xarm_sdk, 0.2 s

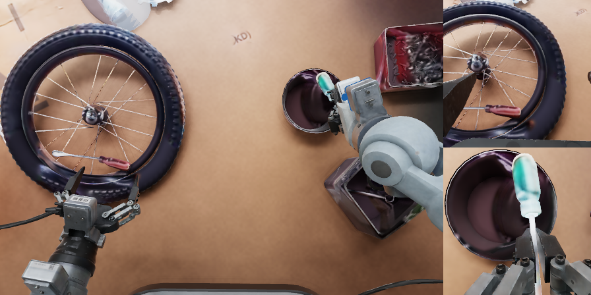R 448 -257 133, 41 -7 -91, 32 -92 21, 7. L 306 211 231, 81 -11 -58, -15 -99 -2, 101. Camera 294 3 847, 9 0 -100, 0 -100 0
right.set_servo_cartesian([448.2, -256.9, 133.5, 167.0, -20.8, 23.6])
right.set_gripper_position(55)
left.set_servo_cartesian([306.1, 211.3, 230.7, -177.9, -54.5, -10.6])
left.set_gripper_position(850)

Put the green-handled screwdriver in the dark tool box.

right.set_servo_cartesian([452.2, -254.7, 143.8, 167.0, -21.5, 23.8])
right.set_gripper_position(0)
